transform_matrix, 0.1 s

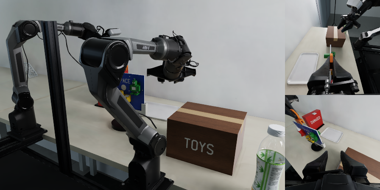R 265 -225 268, 67 46 -58, 56 -83 -1, 42. L 307 21 307, 9 -84 -54, -100 -10 -1, 7. Camera -507 -614 491, 79 52 -31, 55 -84 0
right matrix: 0.487 0.561 0.669 0.265 0.321 -0.827 0.460 -0.225 0.812 -0.009 -0.583 0.268; gripper: 0.042
left matrix: 0.048 -0.995 0.088 0.307 -0.537 -0.099 -0.838 0.021 0.842 -0.007 -0.539 0.307; gripper: 0.007

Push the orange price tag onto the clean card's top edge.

right matrix: 0.487 0.560 0.670 0.265 0.320 -0.828 0.460 -0.226 0.812 -0.009 -0.583 0.268
left matrix: 0.057 -0.994 0.090 0.309 -0.538 -0.107 -0.836 0.021 0.841 -0.001 -0.541 0.303; gripper: 0.000
